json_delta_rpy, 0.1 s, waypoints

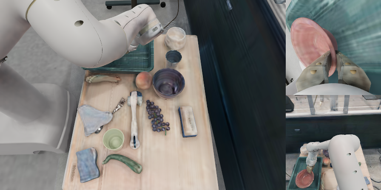R 463 207 73, -48 26 -84, 74 -40 -55, 13. Camera 566 -383 768, 2 45 -89, 100 -3 1

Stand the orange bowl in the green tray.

{"arm": {"position": {"x": 1.0, "y": -0.6, "z": -10.4}, "rotation": {"roll": -0.1, "pitch": -0.3, "yaw": 0.4}, "grip": 0.00}}
